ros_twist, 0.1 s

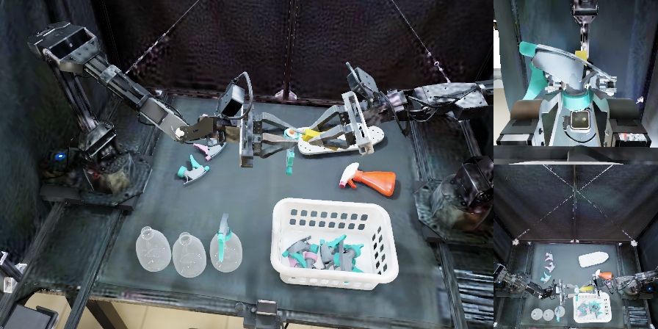R -73 -61 333, -14 92 -37, -99 -15 0, 19. L -83 -19 335, 10 -100 0, 100 10 0, 26. Camera -669 -1 900, 66 9 -75, 13 -99 0

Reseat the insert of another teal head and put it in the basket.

right_twist: {linear: {x: -0.001, y: 0.006, z: 0.002}, angular: {x: 0.00, y: 0.00, z: 0.00}}
right_gripper: {position: 0.000}
left_twist: {linear: {x: 0.000, y: 0.000, z: 0.000}, angular: {x: 0.00, y: 0.00, z: 0.00}}
left_gripper: {position: 0.000}
